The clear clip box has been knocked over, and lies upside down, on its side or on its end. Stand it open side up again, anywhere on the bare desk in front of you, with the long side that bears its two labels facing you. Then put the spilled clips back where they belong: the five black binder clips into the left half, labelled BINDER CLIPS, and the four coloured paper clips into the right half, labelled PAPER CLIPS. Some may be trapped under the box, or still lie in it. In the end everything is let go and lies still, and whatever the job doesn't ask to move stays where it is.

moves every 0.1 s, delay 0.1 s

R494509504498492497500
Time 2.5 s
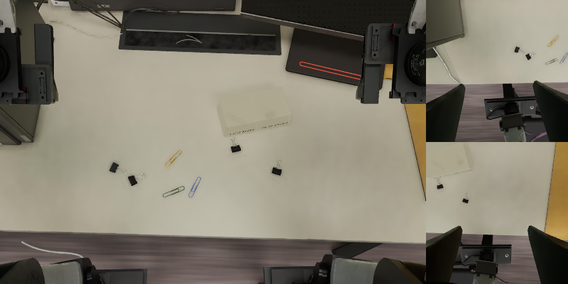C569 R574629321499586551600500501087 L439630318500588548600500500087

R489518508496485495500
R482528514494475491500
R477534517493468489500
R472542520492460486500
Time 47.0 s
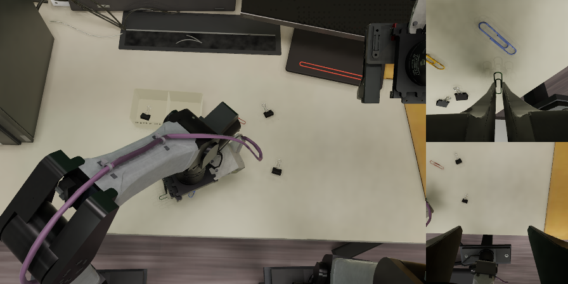C569 R575629321500586551600500501087 L489696298493600494544498410008

L509460562505487495493
L505477578503485497493
L502493581499486500493
L501500580499487500493
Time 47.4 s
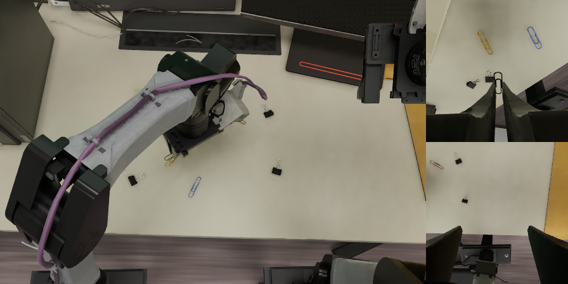C569 R575629321500586551600500501087 L492685321498600499558500418008

L501500580500488499493
L500515561501491499493
L500533544501493499493
L499542518498496500493
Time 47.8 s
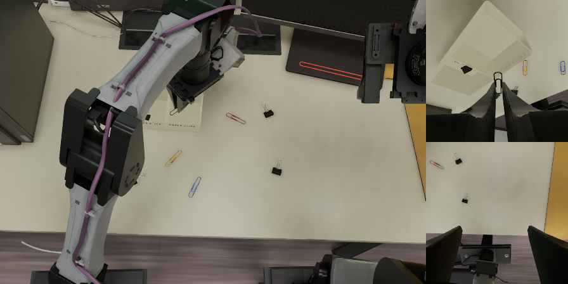C569 R575629321500586551600500501087 L493688342498600499566500425008

L500543508
L497534498
L495530491496498501493
L496520493497498501493
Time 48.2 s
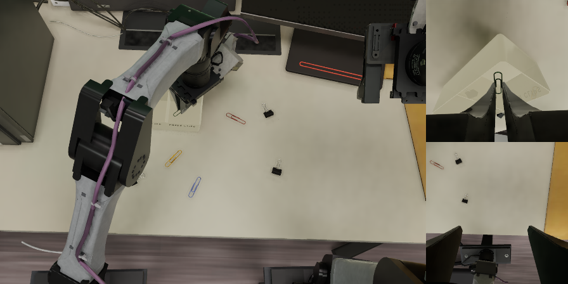C569 R575629321500586551600500501087 L493699344499600500566501425008

L496511495497498501493
L498506498
L498505498
L498505498
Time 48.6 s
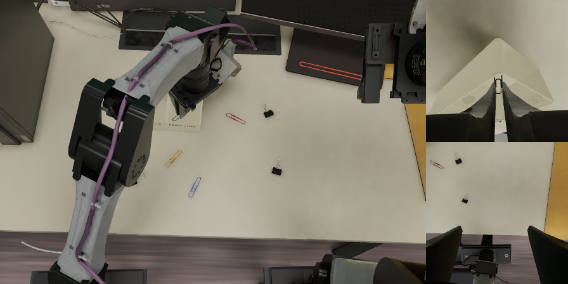C569 R575629321500586551600500501087 L493701344498600499567500425008

L498505498
L498505498
L498505498
L498505498
L498505499
L498505499
L498504499
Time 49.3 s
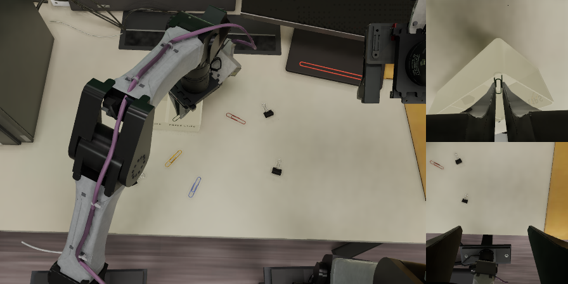C569 R575629321500586551600500501087 L493701343498600499567500426008

L498504499
L498505499
L498505499
L498504499
L498504499
L498505499
L498504499
L498504499
L498505499
L498504499
L498505499
L498505499
L498504499
L498504499498500500514
L498504499499500500511
L499496500499500500508
L500488500
L502473503
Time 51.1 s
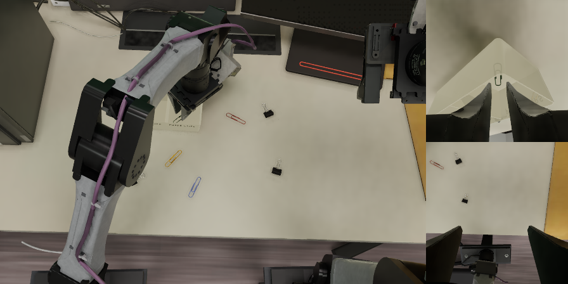C569 R575629321500586550600500501087 L492700342497600497567500426019

L505461508
L509456500503497498500
L510457486502495498500
L515468461502490498508
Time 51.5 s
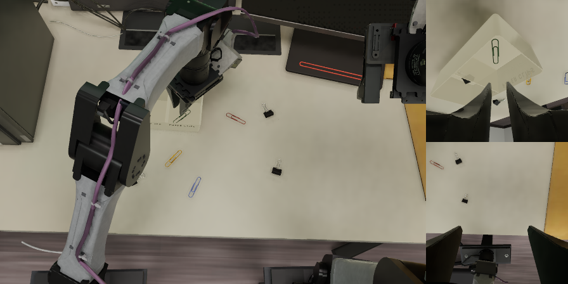C569 R575629321500586550600500501087 L492691340495600493570498428019

L522472443506486497508
L527476427506484497511
L527482421504481498507
L522502431502480498508
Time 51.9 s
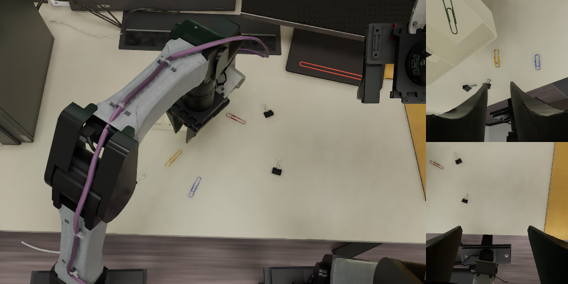C569 R575629321500586550600500501087 L497686318496600496578501437032

L518518440502479498505
L511533462501482498500
L507539479500486499500
L504536492500490499500
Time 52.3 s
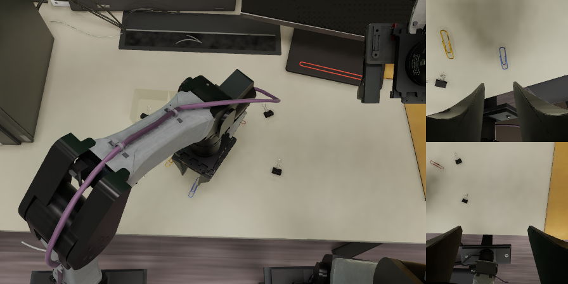C569 R575629321500586550600500501087 L500697304498600498587501451036

L502533494499493499500
L501529494498496500500
L500524493497497501500
L501511495
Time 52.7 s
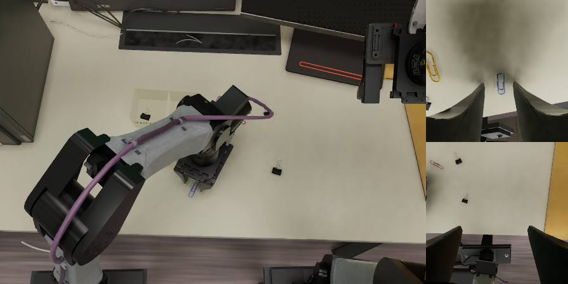C569 R575629321500586550600500501087 L501705304499600499590501456036

L501507495
L501507495
L501507495
L501507495
L501507495
L501507495
L501507495
L501507495
L501507495
L501504495498499500486
L501502496498499500486
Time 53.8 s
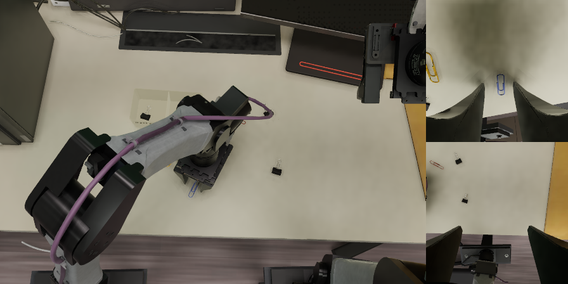C569 R575629321500586550600500501087 L501705304499600499590500457031

L500502496498500501469
L500502496499500501477
L500502497499501501492
L499502497499501501493
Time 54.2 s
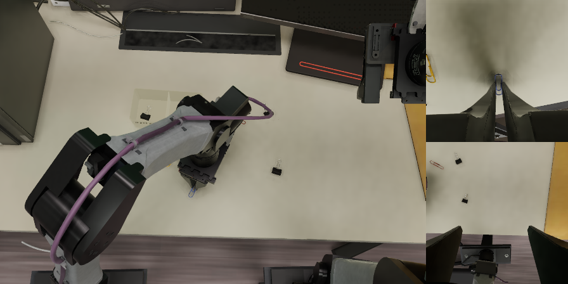C569 R575629321500586550600500501087 L501705303500600498591499458008

L499502497499501501493
L499502497
L499489497499502501493
L500476497499503501493
L502458503500506500493
L509443515504508496493
L507446541507513494493
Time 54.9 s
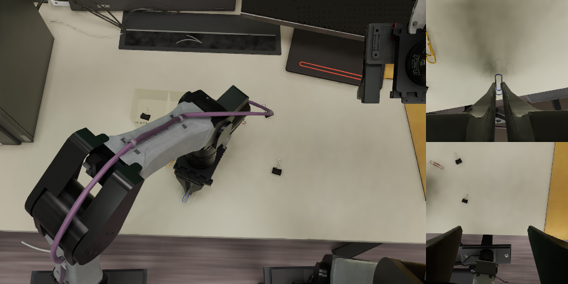C569 R575629321500586550600500501087 L499695302494599492589502455008

L501455560507517493493
L493470577506520494493
L486488582502523498493
L484496580501525499493
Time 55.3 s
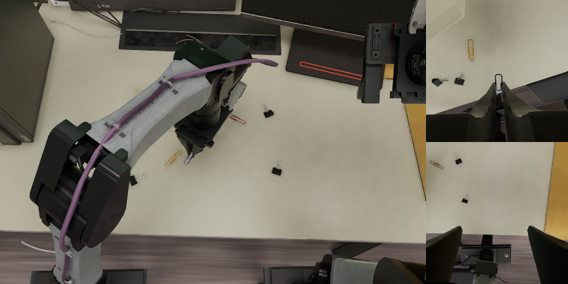C569 R575629321500586550600500501087 L499686322499600496583499445008

L485497578502525499493
L489509562503522498493
L492524546503518498493
L495533522501513500493
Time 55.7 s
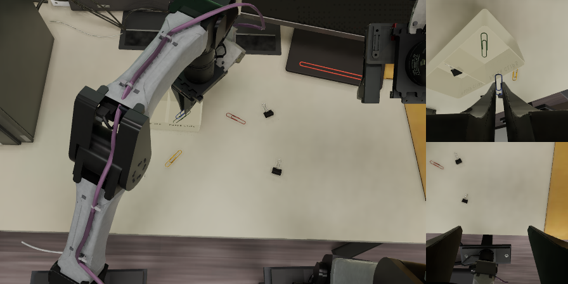C569 R575629321500586550600500501087 L495689342499600496572498430008

L498534511501508500493
L496526501500505500493
L495522495499504501493
L496512497
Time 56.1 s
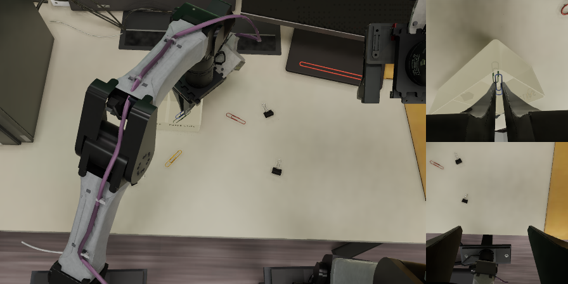C569 R575629321500586550600500501087 L495700344499600497568498427008

L497502499
L498496503
L499495503
L499495503
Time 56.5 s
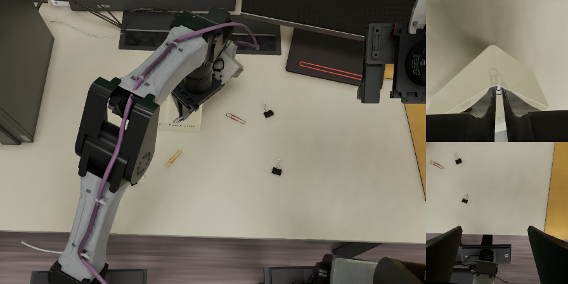C569 R575629321500586550600500501087 L494702343498600495568498426008

L499495503
L499495503
L499495503
L499495503
L499495503
L499495502
L500495502
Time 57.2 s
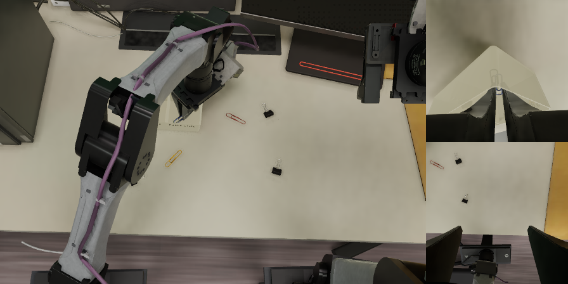C569 R575629321500586550600500501087 L494702343498600496566498425008

L500494502
L500494502
L500494502
L500494502
L500494502
L500494502
L500494502
L500494502
L500494502
L500495502
L500497501
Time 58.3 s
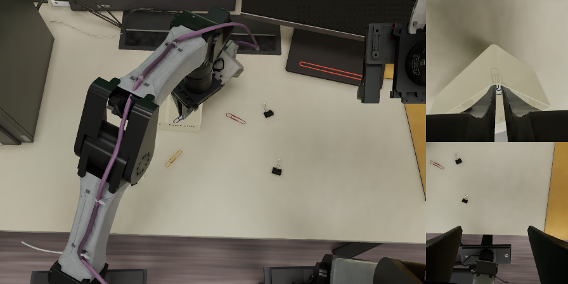C569 R575629321500586550600500501087 L494701344498600497566498425008

hold
hold
L500498501500499500514
L500498501500499500511
L500490501500499499508
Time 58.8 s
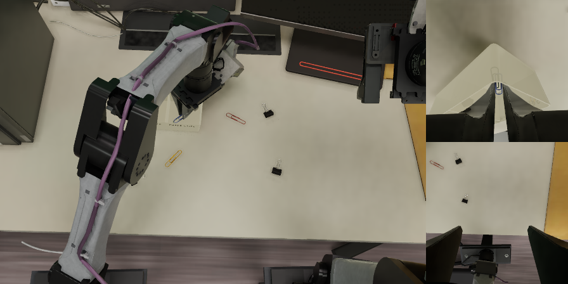C569 R575629321500586550600500501087 L494701344498600497566498425019

L500483501
L501470504
L503459508504500499500
L497454503505504498500
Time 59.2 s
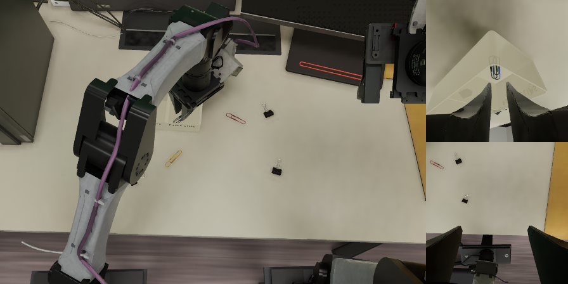C569 R575629321500586550600500501087 L493695343497600494566498425019

L491452495504509498500
L474465478503521498510
L461482465502530498510
L449496452500538500515
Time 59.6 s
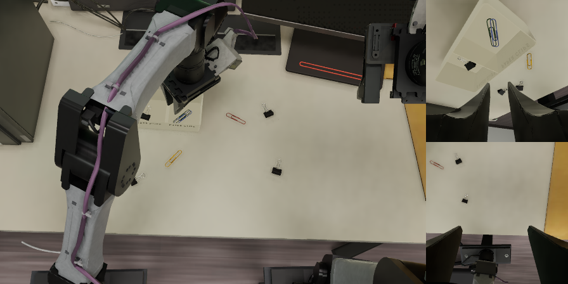C569 R575629321500586550600500501087 L486682336500600499554499416028

L446503449498543501509
L446505449498546501514
L447505451498547500509
L457520461499545500509
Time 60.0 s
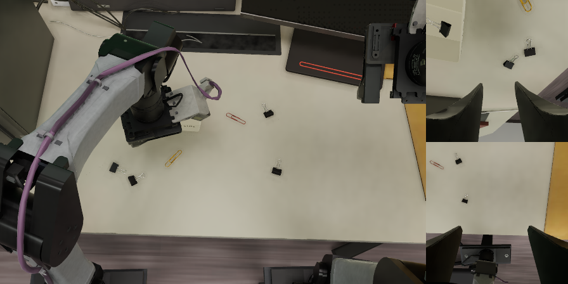C569 R575629321500586550600500501087 L464682316499600500512500401046

L468536471499543500505
L484549483496536501500
L493553490494529501500
L499547496495521501500
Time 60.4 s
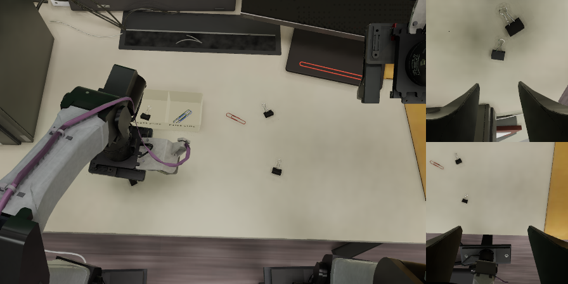C569 R575629321500586550600500501087 L458693312500600504480504402049

L499544494494516501500
L499538491493511501500
L499531491493508501500
L499520492494505501500
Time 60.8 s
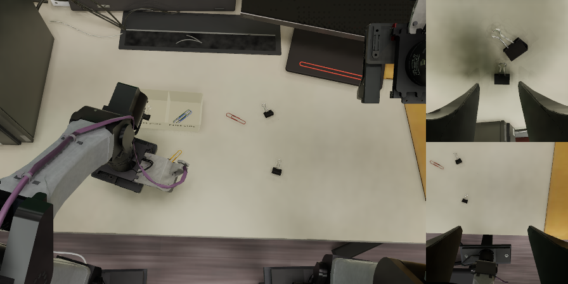C569 R575629321500586550600500501087 L458703312500600504467504406049

L499512493494503501500
L500509494494501500500
L500509494494501500500
L500509494495500500500
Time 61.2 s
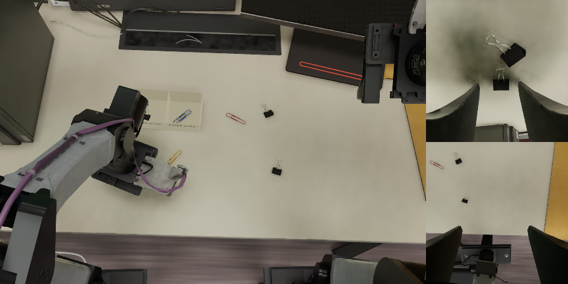C569 R575629321500586550600500501087 L458704312499600503465503406049

L500509495495500500500
L500509494495500500500
L500509494494500500500
L500509494494500500500
L500509494495500500500
L500509495495500500500
L500509494495500500500
L500509494495500500500
L500509494494500500500
L500509494494500500500
L500509494495499500500
L501509495495499500500
L500509494495499500500
L500509494495499500500
L500509494494499500500
L500509493494499500500
L500509494495499500500
L501509495495499500500
L501509494495499500500
L500509494495499500500
L500509494494499500500
L500509493494499500500
L496511496495499500500
L492512500495499500500
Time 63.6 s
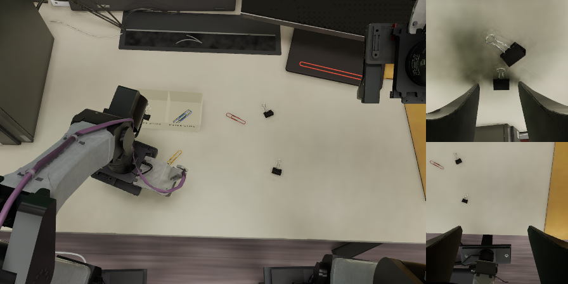C569 R575629321500586550600500501087 L458704312499600503465503406049

L493514498494500500500
L497515497495501500500
L500510498496501500500
L500507497495501500500
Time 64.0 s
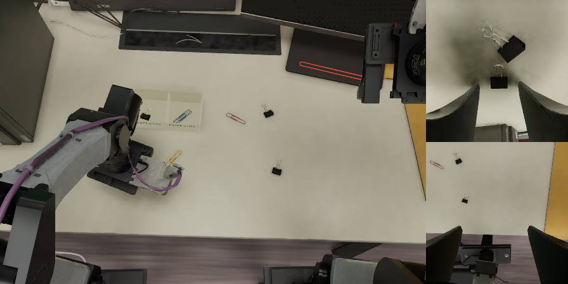C569 R575629321500586550600500501087 L456705313499600503466502406050

L501508497495501500500
L501508497495500500500
L501508498496500500500
L501508498496500500500
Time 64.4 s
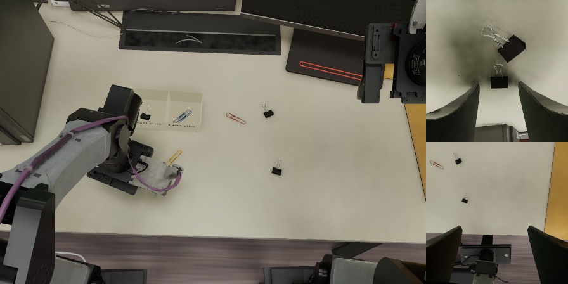C569 R575629321500586550600500501087 L456705313499600502465502406050

L501508497495500500500
L501508497495500500500
L501508497496500500500
L501508498496500500500
L501508497495500500500
L501508497495500500500
L501508497495500500500
L501507498496500500500
L501508498496500500500
L501507498496500500500
L501507497496500500500
L501507497496500500485
L501507498496500500485
L501507498496500499460
L502506498496500499464
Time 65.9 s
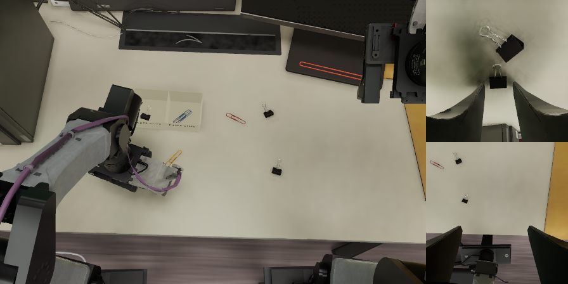C569 R575629321500586550600500501087 L455705312498600501465501406019

L502506499497500499482
L502506499497500499482
L502506499497500499482
L502494499497499499490
L502481499498498499490
L503463504501496498490
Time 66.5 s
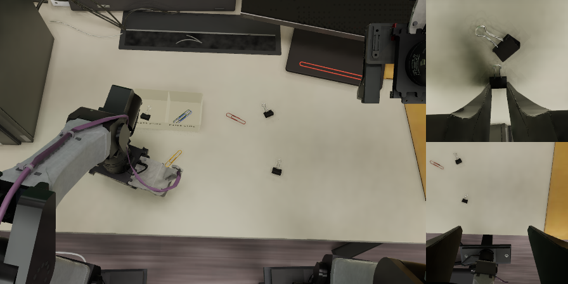C569 R575629321500586550600500501087 L455704310497600497465497407019

L505449511506494497490
L515450532510490497490
L523458548511487497490
L532475561510484497490
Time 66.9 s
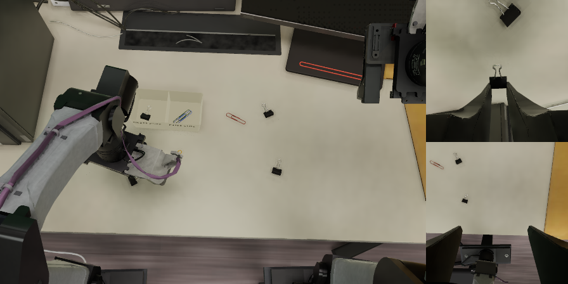C569 R575629321500586550600500501087 L457687319499600507471507405019

L536490564507482497490
L536502563506481497490
L535506563507481498490
L526523544505485498490
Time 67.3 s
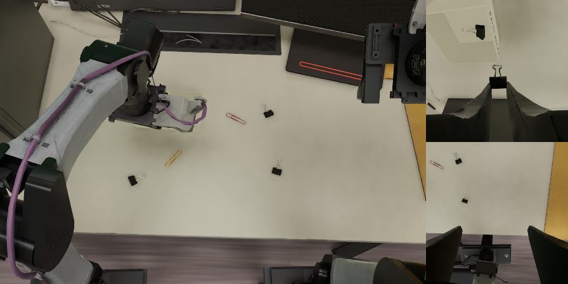C569 R575629321500586550600500501087 L469684340500599516485516402019

L517540526503489499490
L504546508499493500490
L498549498495496501490
L495543493494498501490
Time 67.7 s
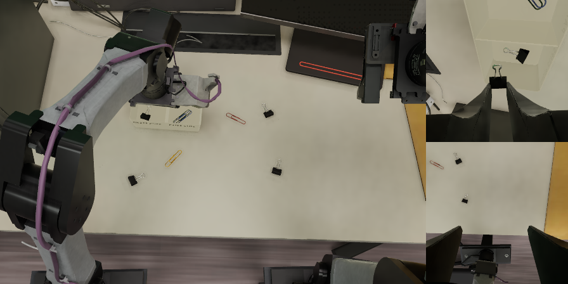C569 R575629321500586550600500501087 L472693348501597523493523403019

L495536494495498501490
L496525494495499501490
L496519495495499501490
L497516495496499500490
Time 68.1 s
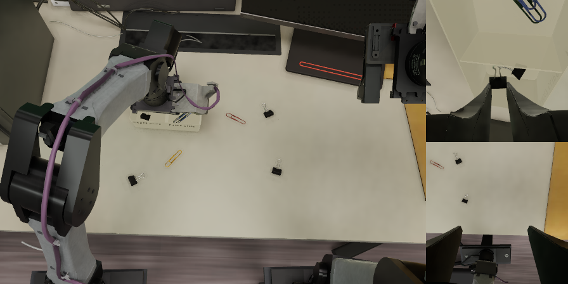C569 R575629321500586550600500501087 L471699348501598522493522403019

L498516495496499500490
L499516495496499500490
L499515495496499500490
L499515495496499500490
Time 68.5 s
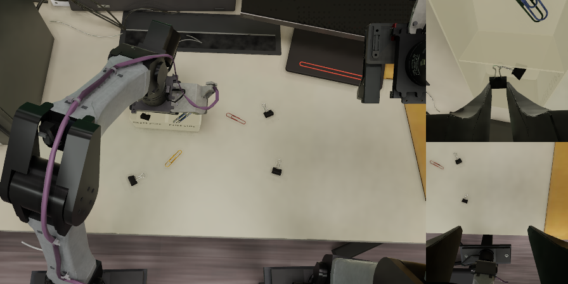C569 R575629321500586550600500501087 L471699348501598522494522403019

L499515494496499500490
L499515494496499500490
L499515495496499500490
L500514495496499500490
L500514495496499500490
L500514495496499500490
L500514495496499500490
L500514495496499500490
L500512496496500500490
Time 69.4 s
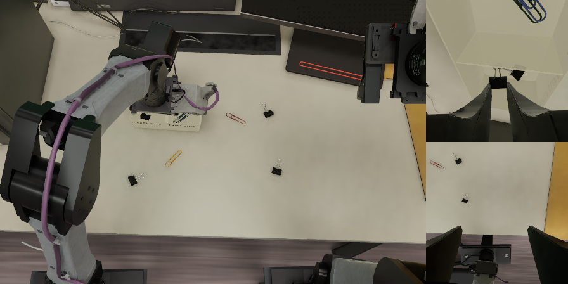C569 R575629321500586550600500501087 L471700348500598520494520402019

L500508497
L500504498
L501502499
L501502499
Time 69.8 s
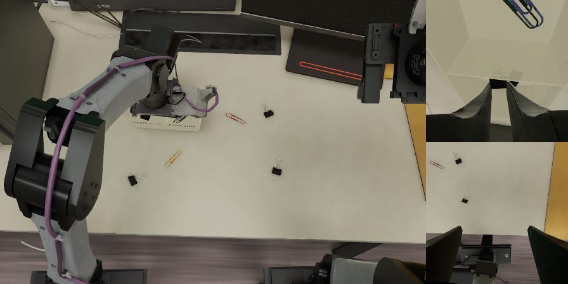C569 R575629321500586550600500501087 L471702347500598519494519402019

L501502499
L501502498
L501502498
L500502499
L501502499
L501501499499500499514
L501501499499500499508
L504494496499500499506
L508487494
L511473493
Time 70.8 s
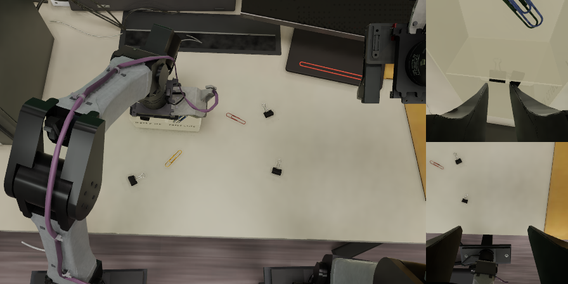C569 R575629321500586550600500501087 L470702345498599515494515401027

L515459496
L515441497505497498500
L513428496508495497500
L506440474507487496510
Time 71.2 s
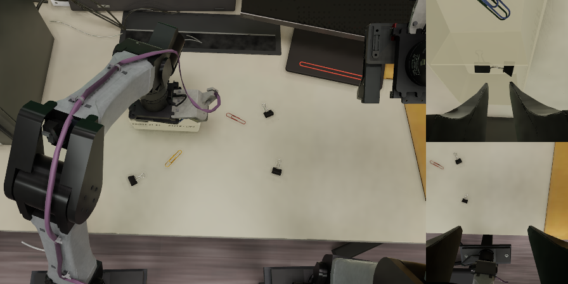C569 R575629321500586550600500501087 L471693340497600509496509400027

L501458453504480496510
L497478431498475496514
L495490420494472496509
L497507429494472496510
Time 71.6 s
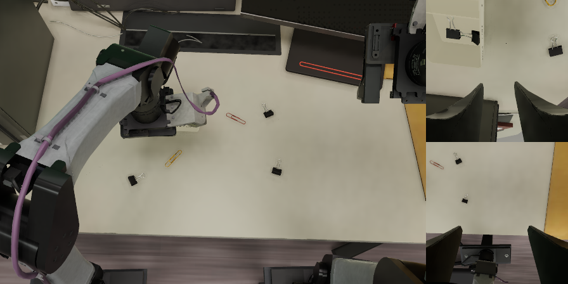C569 R575629321500586550600500501087 L468685321496600506517507402044

L500520440496473496506
L503535463497478496500
L506543481498484497500
L507539492499489497500
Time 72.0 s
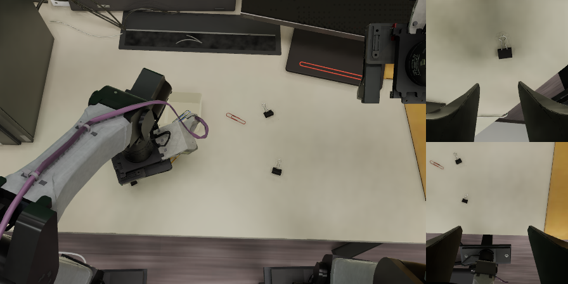C569 R575629321500586550600500501087 L466696307498600502539503408049

L505537492496491498500
L503528492496494499500
L504520495498495499500
L504509496499497499500
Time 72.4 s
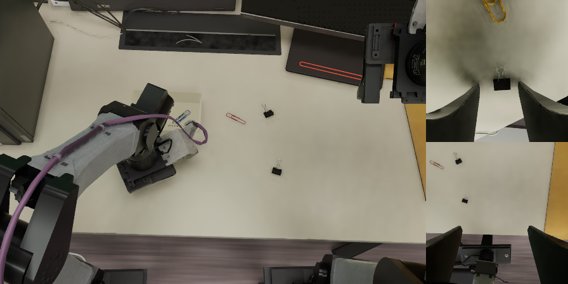C569 R575629321500586550600500501087 L466705306498600499544501410049

L504506495
L504506496
L504506496
L504506496
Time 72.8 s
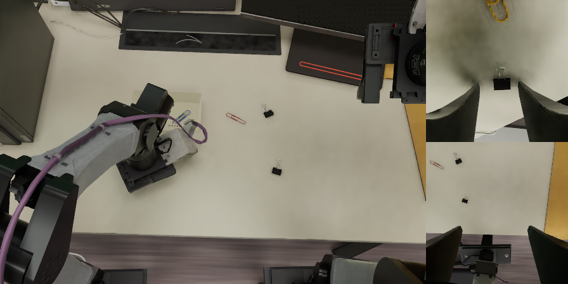C569 R575629321500586550600500501087 L466705306497600500545501411049

L504506496
L504506496
L504506496
L504506496
L504506496
L504503496498499498486
L504500496498499498486
L504500497499500499460
L503500498500500499464
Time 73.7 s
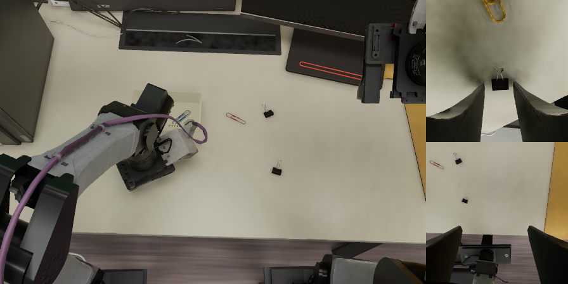C569 R575629321500586550600500501087 L467705305498600499546500411019

L503500498500500499481
L503500498500500499482
L503500498500500499482
L503500498
L503488499499495498490
L502476499499491498490
L504458503500485496490
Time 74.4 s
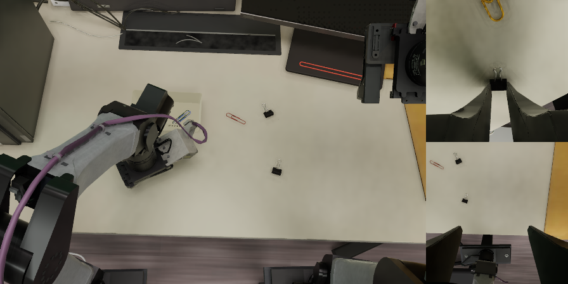C569 R575629321500586550600500501087 L466704302497600493548495413019

L507443516505480495490
L509445537508469493490
L511456550507460493490
L511472560503452492490
